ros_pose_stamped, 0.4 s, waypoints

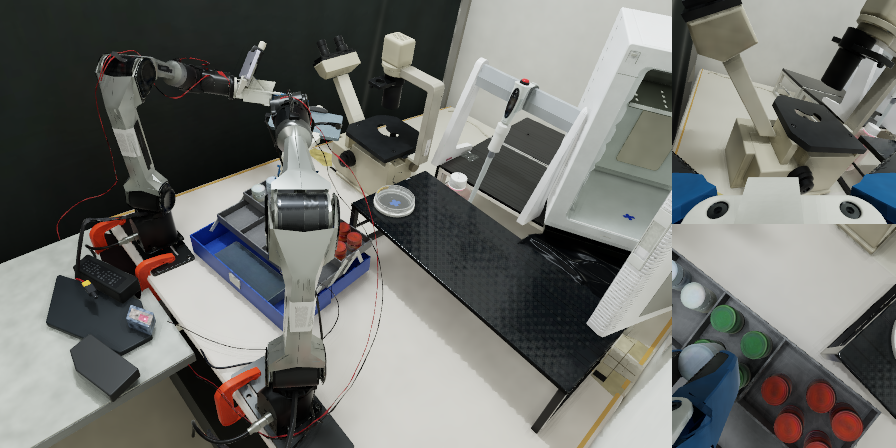R 256 57 175, 31 33 -89, 69 -73 -3, 30. L 457 306 218, 86 -48 -16, -38 -83 42, 59. Camera -255 -626 849, 50 54 -67, 77 -63 7
right_pose: {position: {x: 0.2564, y: 0.0567, z: 0.1748}, orientation: {x: -0.905, y: -0.357, z: -0.209, w: 0.098}}
right_gripper: {position: 0.0296}
left_pose: {position: {x: 0.4571, y: 0.3063, z: 0.2176}, orientation: {x: 0.762, y: -0.027, z: 0.576, w: 0.293}}
left_gripper: {position: 0.0592}

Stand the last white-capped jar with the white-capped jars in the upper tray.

right_pose: {position: {x: 0.2353, y: 0.1257, z: 0.1648}, orientation: {x: -0.885, y: -0.394, z: -0.226, w: 0.102}}
right_gripper: {position: 0.0000}
left_pose: {position: {x: 0.4564, y: 0.3058, z: 0.2173}, orientation: {x: 0.761, y: -0.033, z: 0.578, w: 0.294}}
left_gripper: {position: 0.0600}
